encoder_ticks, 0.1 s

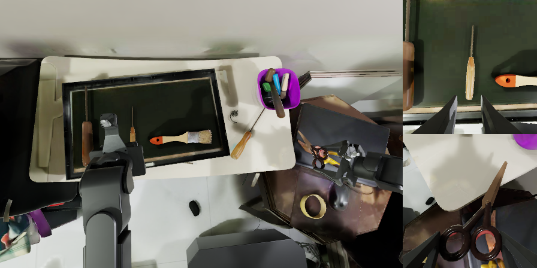R joints -55 28 57 -66 -54 31 53, 571 -121 171, 32 48 -82, 85 -52 3, 70. L joints 60 -41 -45 53 58 4 -66, 639 427 241, 48 1 -88, 3 -100 1, 29. Camera 562 302 768, 18 -11 -98, -9 -99 10
1424,2372,2700,1299,1432,2396,2648,70,2736,1582,1536,2647,2706,2092,1296,29

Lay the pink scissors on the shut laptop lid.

1420,2442,2685,1330,1450,2521,2610,63,2717,1608,1535,2724,2676,2252,1285,37
